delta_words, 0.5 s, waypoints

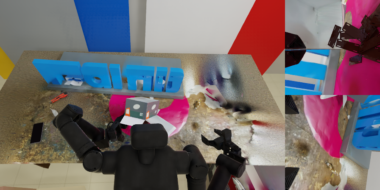R 473 1098 421, -31 59 75, 93 1 38, 103. L -67 1088 580, 41 29 86, -90 25 35, 2. Camera 1258, 2 83 55, 100 -2 0

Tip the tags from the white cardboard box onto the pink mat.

L left 5 up 19 near 13 tipaway 7 tipright 1 close 2
